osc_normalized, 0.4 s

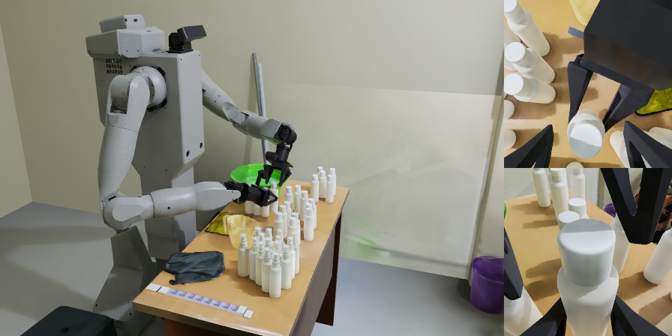R 452 75 118, 53 77 -36, 82 -57 0, 35. L 453 82 183, -10 -56 -82, -99 17 0, 58. Camera 973 -1588 884, -33 88 -34, 94 35 0

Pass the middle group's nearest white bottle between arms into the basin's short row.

[-0.002, 0.001, 0.001, 0.000, 0.000, 0.000, 0.50, -0.001, -0.001, -0.009, -0.004, -0.009, -0.001, 0.74]
